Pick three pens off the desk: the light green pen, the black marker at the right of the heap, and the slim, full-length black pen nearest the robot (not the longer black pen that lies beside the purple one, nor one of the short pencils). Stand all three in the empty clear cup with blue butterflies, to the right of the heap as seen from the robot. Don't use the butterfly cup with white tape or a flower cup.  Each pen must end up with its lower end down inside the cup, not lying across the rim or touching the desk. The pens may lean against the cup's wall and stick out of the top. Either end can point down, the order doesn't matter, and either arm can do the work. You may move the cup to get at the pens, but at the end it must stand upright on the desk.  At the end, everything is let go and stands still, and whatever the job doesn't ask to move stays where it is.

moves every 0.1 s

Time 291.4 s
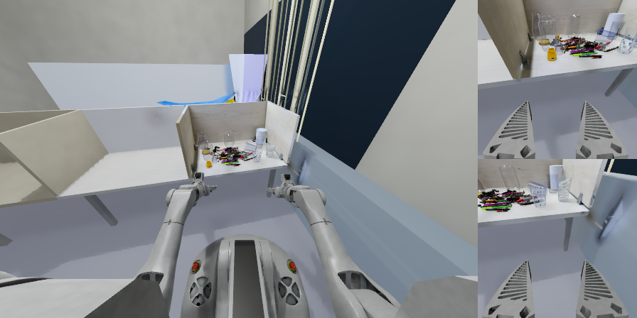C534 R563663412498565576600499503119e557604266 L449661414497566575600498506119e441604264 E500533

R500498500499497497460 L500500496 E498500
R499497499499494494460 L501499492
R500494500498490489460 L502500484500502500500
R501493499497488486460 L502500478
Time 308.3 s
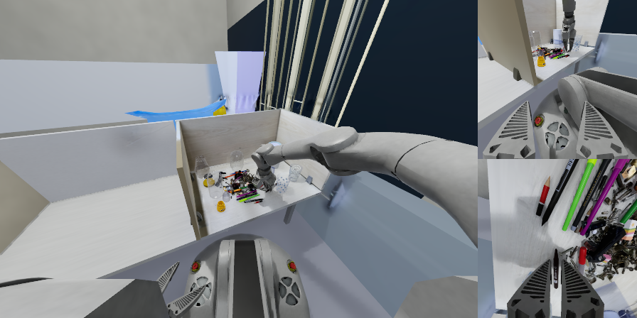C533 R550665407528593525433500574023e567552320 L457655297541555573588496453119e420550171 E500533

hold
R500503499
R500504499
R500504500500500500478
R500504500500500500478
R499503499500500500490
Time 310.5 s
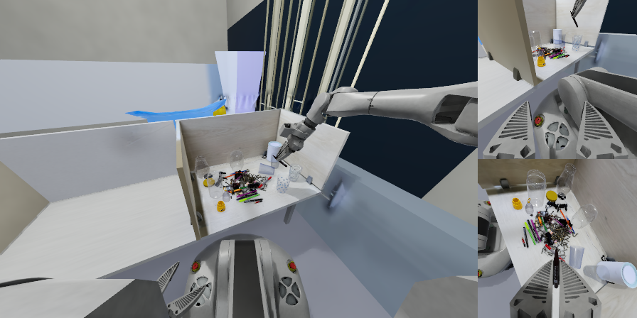C533 R553605408463588528509473596011e612528304 L457655296541555573588496453119e420550171 E500533

R516494501499521524490
R516499502499522524490
R518506501499522523490
R518511500499521523490
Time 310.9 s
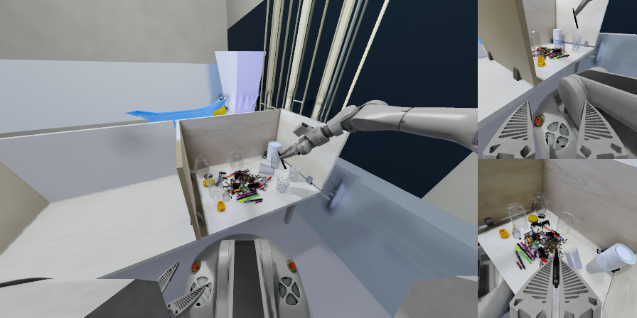C533 R557603410447574541542481589011e620534293 L457655296541555573588496453119e420550171 E500533

R516517499499519522490
R516521500499517520490
R513521500499511513490
R510520500499506507490
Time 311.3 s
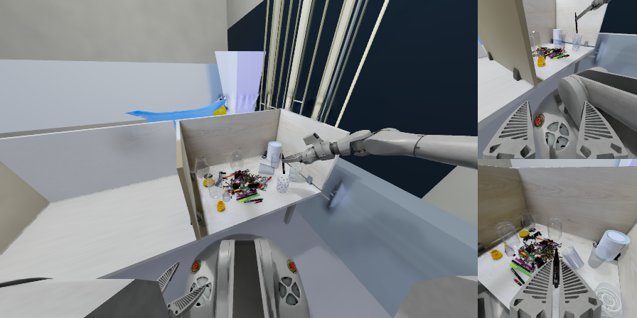C533 R562609411439559553564497577011e625542283 L457655296541555573588496453119e420550171 E500533

R505512500500503503490
R503506500
R501502499
hold
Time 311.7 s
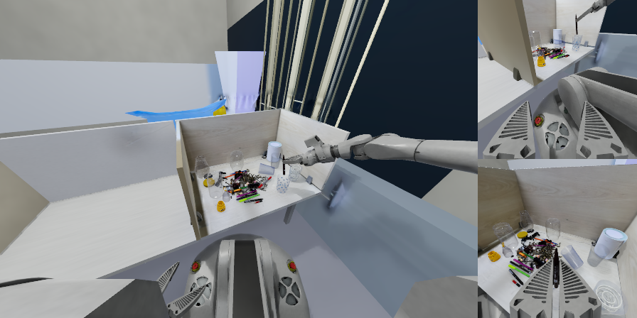C533 R563611411439557555566498575011e626543282 L457655296541555573588496453119e420550171 E500533

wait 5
R500507501
R500513501
R500525500
R499534500
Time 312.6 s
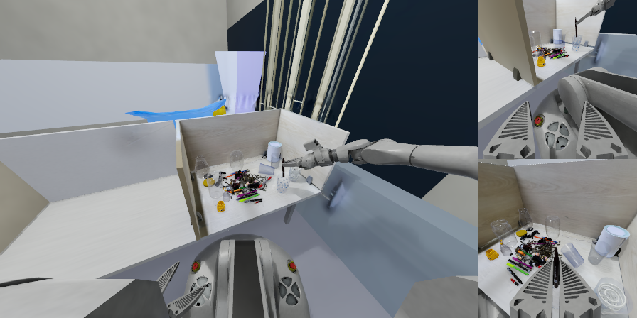C533 R563617411439556555566498575011e625546282 L457655296541555573588496453119e420550171 E500533

R499542500
R499544500
R499540499
R499534499
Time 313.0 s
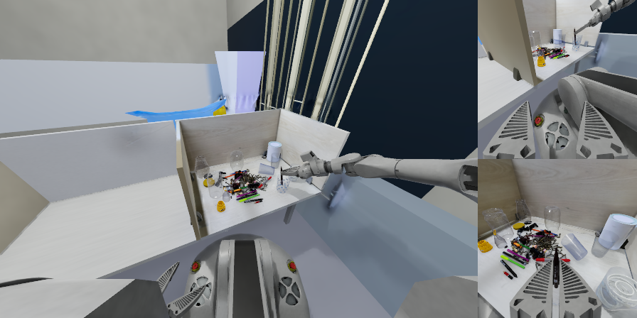C533 R564633411439557555566498575011e621552285 L457655296541555573588496453119e420550171 E500533

R499525500
R498519499
R498510499499500500514
R499504499499500500507
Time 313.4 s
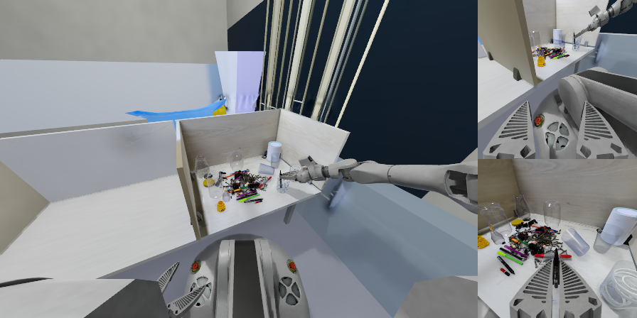C533 R563639411439557555566498575012e620555286 L457655296541555573588496453119e420550171 E500533

R500501500500500500505
hold
hold
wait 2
R502494499
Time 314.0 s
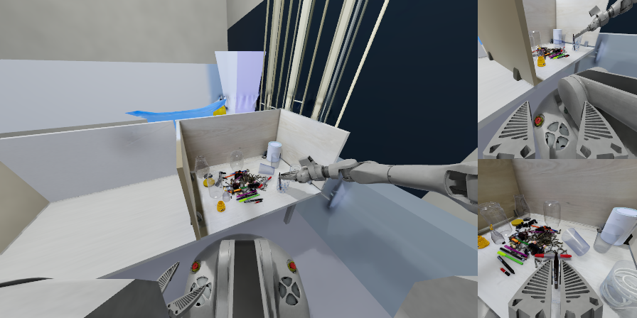C533 R563639411439557555566498575017e620555286 L457655296541555573588496453119e420550171 E500533

R504487497
R503478495
R500472494
R488474491498493491500
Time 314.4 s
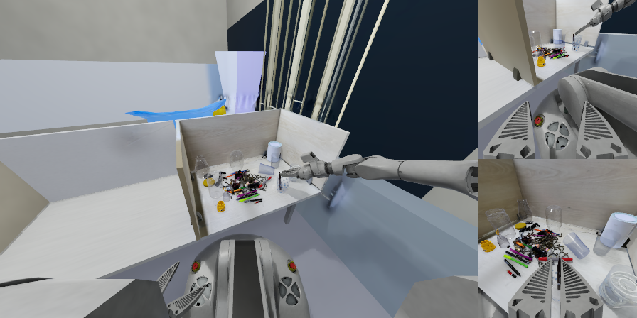C533 R562631408439559553565498576017e623550284 L457655296541555573588496453119e420550171 E500533

R477478488496487483500
R466482487495483480500
R461490484495481478500
R459498484495481478500
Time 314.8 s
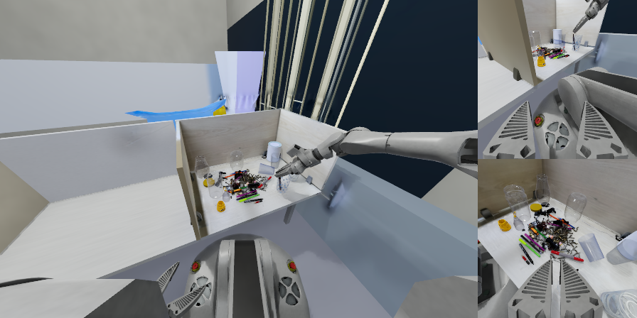C533 R550628401449579535543488589017e618541294 L457655296541555573588496453119e420550171 E500533

R458502484494481478500
R456508482494480476500
R455512482494479475500e447491548
R456517482494480476500e439497544
